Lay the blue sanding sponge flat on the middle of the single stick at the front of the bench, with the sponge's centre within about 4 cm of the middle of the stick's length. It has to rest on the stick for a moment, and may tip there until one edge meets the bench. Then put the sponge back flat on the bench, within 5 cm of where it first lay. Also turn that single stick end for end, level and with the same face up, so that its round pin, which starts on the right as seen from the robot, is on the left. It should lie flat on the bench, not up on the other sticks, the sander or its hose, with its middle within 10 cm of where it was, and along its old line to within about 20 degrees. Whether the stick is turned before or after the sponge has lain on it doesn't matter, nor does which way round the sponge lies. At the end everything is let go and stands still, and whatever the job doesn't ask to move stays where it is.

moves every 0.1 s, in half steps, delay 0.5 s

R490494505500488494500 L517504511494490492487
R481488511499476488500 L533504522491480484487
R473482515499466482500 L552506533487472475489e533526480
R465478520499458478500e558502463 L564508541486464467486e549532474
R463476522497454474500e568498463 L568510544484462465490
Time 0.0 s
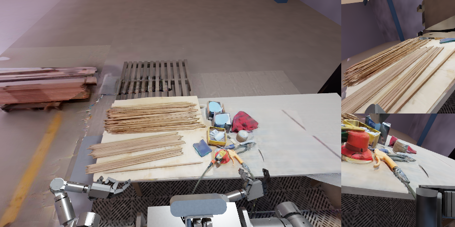C548 R622778371498538592405470511124e606775278 L407774361495538593600500505129e375760284

R461474522497452472500 L570510546482462465487
R459474522497450474500 L570510546482460465490
R459474522497450474500 L570512544482460467488
R459474524499450474500 L568514544482460467490
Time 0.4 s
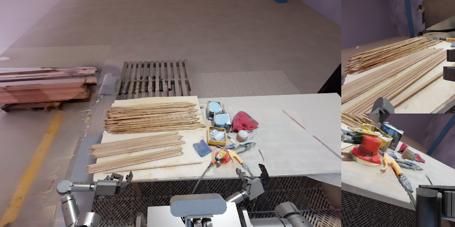C548 R617774374483540590402481491124e614776275 L415776367485548587596487524098e382765282

R461474524499450474500e592470507 L568516544482460465490
R461474524497450472500e591462515 L568520544484462467492
R459474522497450472500 L566522543484462467492
R459472522497450474500 L564526543482462467492
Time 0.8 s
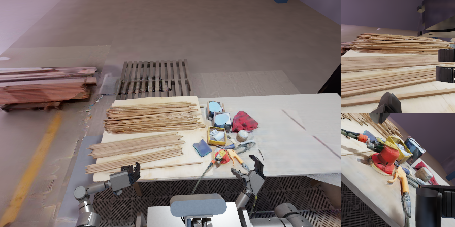C548 R608769378461548579410500456124e633773271 L430780377476565572578469554072e401773278

R459472524497452474500 L564530541482462467494
R459472524500452470500 L564530541482462467495
R461472524502452468500 L562532541482462467495
R463472526504456466500 L556530539484466469495
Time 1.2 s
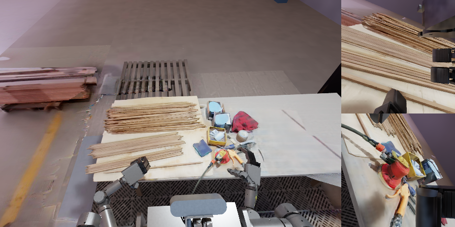C548 R599764383445560559435515425124e654766275 L445785386476581554550463578052e426774275

R465470526508458462500 L552526535485468471500
R469470526512462461500 L539518526489476479500
R470470529516466457500 L525512519491484484500e518484509
R473470527518470457500e505442556 L509504510496492492500e492506498
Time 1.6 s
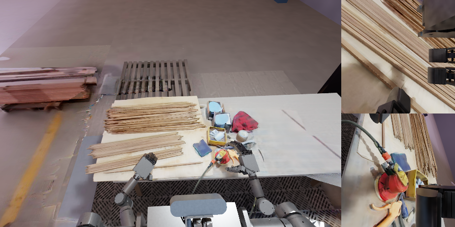C548 R590759388442573536472524407124e673750290 L459792395485592535516467593040e451767274

R477470527522474457500
R479472523522478463500 L496496502
R481476519518482469500 L496496502
R487482515513486477500 L494498502e480514491
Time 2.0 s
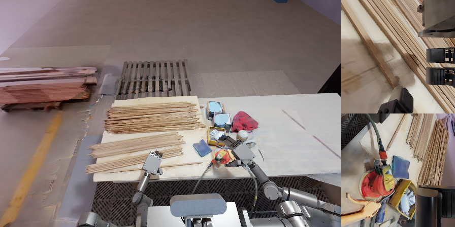C548 R582753393456586526509533406124e682733306 L470799401496597523491477597034e466757278

R489486511509490484500 L496498502e477518489
R494492506506496492500
R498494502
hold
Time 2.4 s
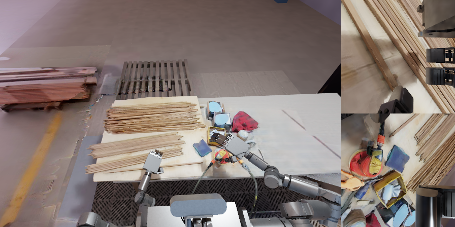C548 R578748399478592533537539416124e682724315 L471799402498598522489478597034e465758278

hold
hold
R498496500
hold
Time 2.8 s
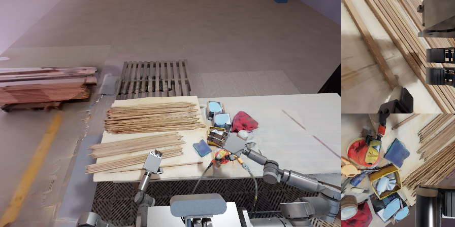C548 R576746401486592537546539420124e681722319 L471799401498598522489478597034e463760277

hold
hold
L498506496
L492512492500502500500
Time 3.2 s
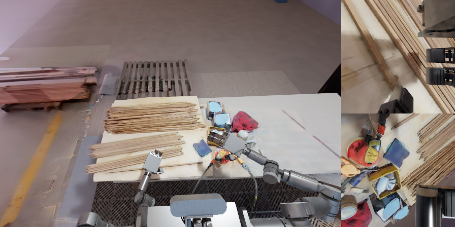C548 R576746401486592537546539420124e681722319 L471799401498598522489478597034e463760277

L492514492
L494514494500504502500
L496516496e480514497
L498518498e484510499
L500518500
L500516500
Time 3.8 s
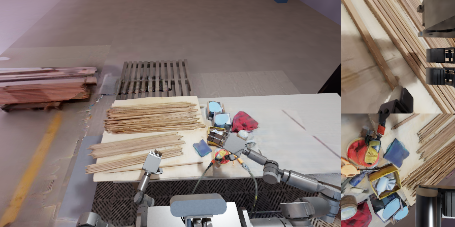C548 R576746401486592537546539420124e681722319 L470800401498597523489477597034e462761276

L500516500
L500518500
L500508500
hold
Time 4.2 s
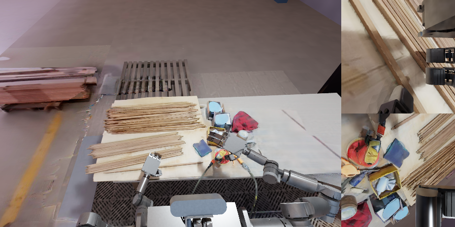C548 R576746401486592537546539420124e681722319 L469804400497598522491478597034e459763276

hold
hold
L500504500
L500506500
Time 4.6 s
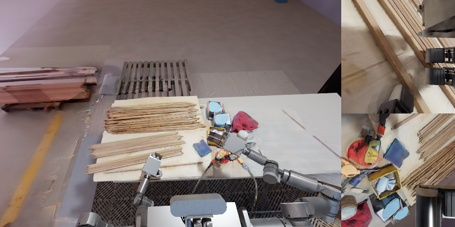C548 R576746401486592537546539420124e681722319 L470806400498597523491477597032e458763277

L500500500
L500500500
L500502500
L500498498
L500496498
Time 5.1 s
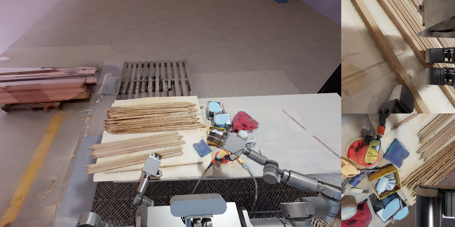C548 R576746401486592537546539420124e681722319 L470806401498597523491477597032e458763278

hold
hold
hold
L500508498500500500491
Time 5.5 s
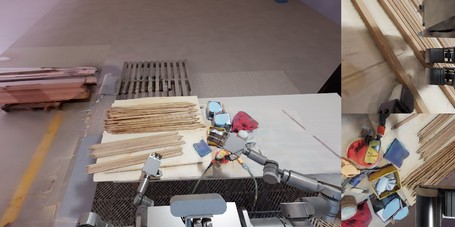C548 R576746401486592537546539420124e681722319 L470806400498597523491477597032e458763278

L500514498500500498491
L502514498500500498493
L502512498500500500494
L500510500500500500489
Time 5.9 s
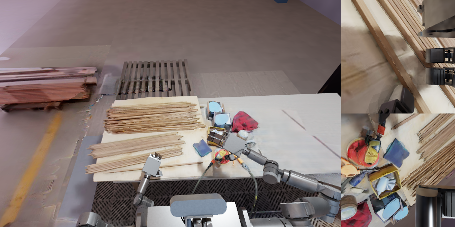C548 R576746401486592537546539420124e681722319 L469806400498597523491477597032e458763277

L500510500500500500491
L500508500
L498504500500500500507
L498502498498500500505
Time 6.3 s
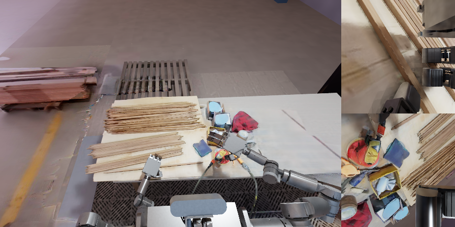C548 R576746401486592537546539420124e681722319 L470809400498597523491477597017e458763278

L500500498498500500506
L498490500500500502505
L498478500
L496468498500500500505
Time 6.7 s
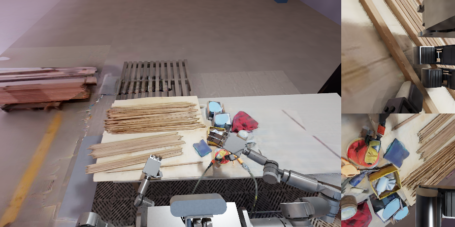C548 R576746401486592537546539420124e681722319 L470809400499597524491476597006e458763279

L492458498500500500506
L490460499500500502506
L492464500500500502506
L496480500500500500506e489506489
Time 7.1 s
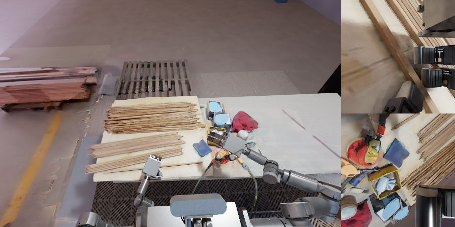C548 R576746401486592537546539420124e681722319 L469809400498597523491477597006e458763278

L498496500500500500506e490506495
L500500500500500500506
L500500500500500500507
L500500500500500500507
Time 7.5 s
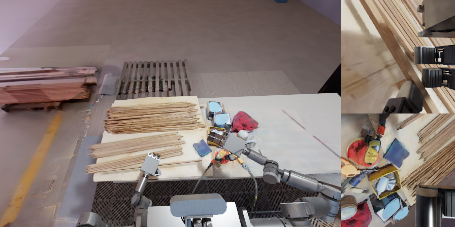C548 R576746401486592537546539420124e681722319 L467801399498597522491478597006e458763275

L492472498500504500505
L484446495500508500500
L476428491502514504500
L473414489502520502500
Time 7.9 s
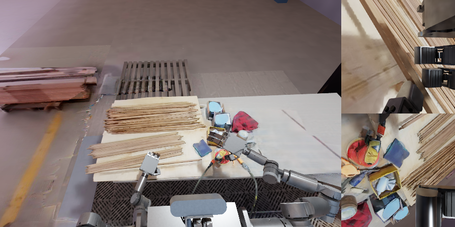C548 R576746401486592537546539420124e681722319 L467799399498597522491478597006e456764273

L475424483502532504500
L481438477502542506500
L487454477504544506500
Re498512496 L493466478504546504500
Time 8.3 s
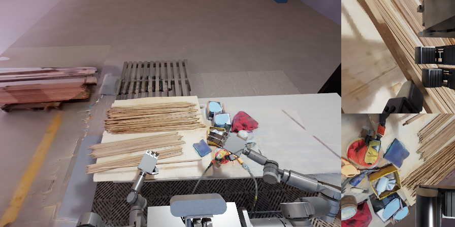C548 R576746401486592537546539420124e681722319 L465792398501598521495479598007e450767272

Re496512496 L495472476500546502500
L493472476500544500500
L491476478502544500500
L489480479502546500500
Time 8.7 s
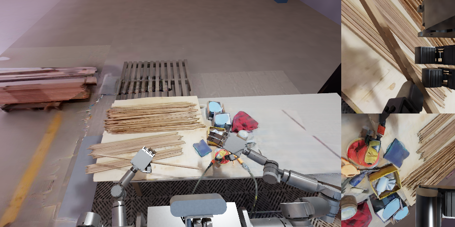C548 R576746401486592537546539420124e680722319 L461776394506598521521478595007e428773278

R476504491496490496500 L487484479500546500500
R455508484494482494500 L485484479500546500500
R441504481496476492500 L491488474502546500500
R429506476494470492500 L500490468502544500500
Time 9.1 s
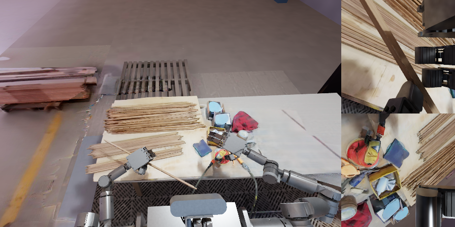C548 R576746401485592537546539420124e680723319 L460770388512598518552478583007e410771291

R423504474499478490500 L520492453500544500500
R455500486502490494500 L518494469500526500505
R488498495 L504496494500506500505
hold
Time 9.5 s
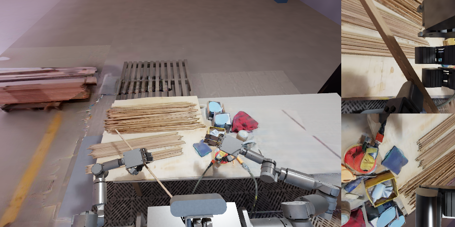C548 R569748397485594531554534423124e678721324 L457768383518598513577478560007e400764306

hold
hold
R486502495498500500500 L517500479500510500500
R474504491496500502500 L536500460500520500500
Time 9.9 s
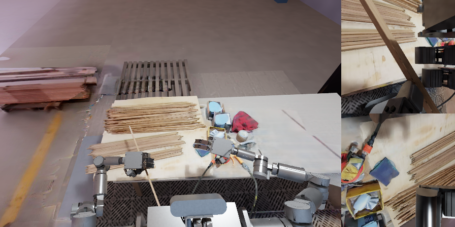C548 R557748393485595527565530431124e672718332 L460766376520598508590478539007e399757315

R463506486494496500500 L549498444500526500500
R457506484496494496500e469524518 L555498435500532500500
R453504482499490490500 L560498431500534500500
R447506479499484488500 L562498431500532500500
R445506481503478486500 L560498433502532500500
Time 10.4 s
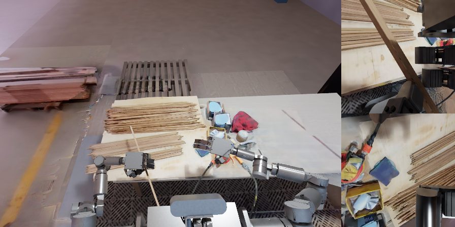C548 R556749393485595527565530430124e671720333 L462766374521598507591478535007e400757315

R443506477501470488500 L560498431502534500500
R436506469492460492500e401586517 L555498435500532500500
R420502452490452497500e385580520 L553498441500528500500
R428502456486458501500 L540498456500522500500
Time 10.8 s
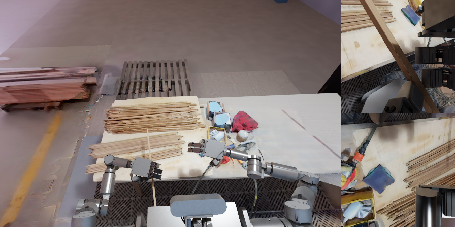C548 R546750389489596524571525434124e664725337 L474766359522598502597478513007e406757317

R443504473486466499500 L530498467500516500500
R449502477486472497500 L515498483500508500500
R453502480484474495500 L502500496
R461500484482478497500
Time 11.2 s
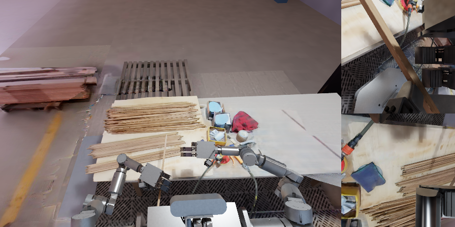C548 R536753387494597524585518450124e650732343 L487766345521598497597478489007e414756319

R465500486482484497500 Le486494505
R480500491490492497500 Le486494505
R494498496
hold
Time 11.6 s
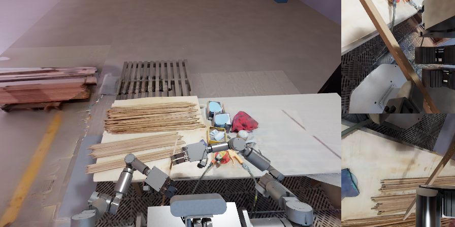C548 R524755381491599512595512471124e631734348 L492765339521598495595478479007e419756320

hold
hold
hold
hold
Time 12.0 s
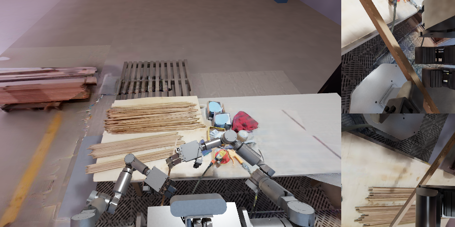C548 R518755379492600502597508479124e620730352 L492766339521598495595479479007e417755320

hold
R480502501500500500460
R458506502500500500460
R448506501500500502467
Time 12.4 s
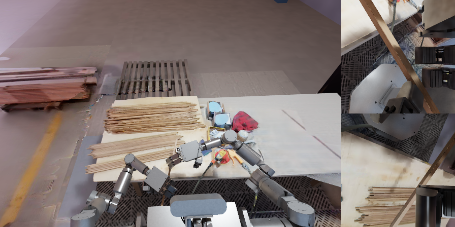C548 R518755379492600502597508479124e619730352 L492765339521598495595478479007e418755320

R446506499500500502463
R446508497500500500509
R444510497
R452516490
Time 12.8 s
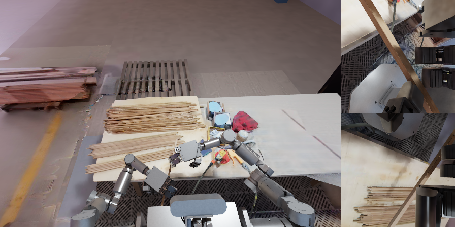C548 R515755379492600502597508479080e617730352 L492765339521598495595478479007e417755320

R461522482
R473526479
R483528475
R489526477
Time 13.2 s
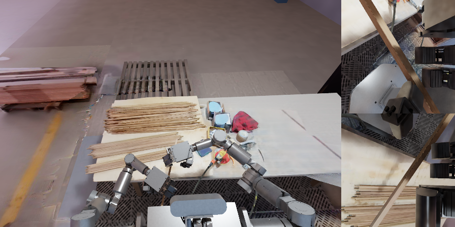C548 R504758379492600502597508479043e607729352 L492765339521598495595478479007e417755320

R491524480
R495514490
R498504498
hold
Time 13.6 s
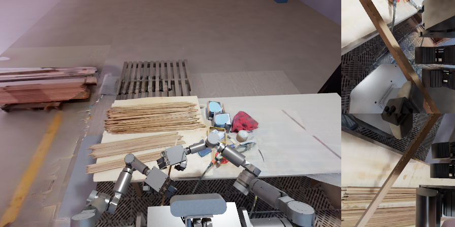C548 R496762376492600503597509479043e601730350 L492765339521598495595478479007e417755320

hold
hold
R496502502500498500488
R492504504500500500488
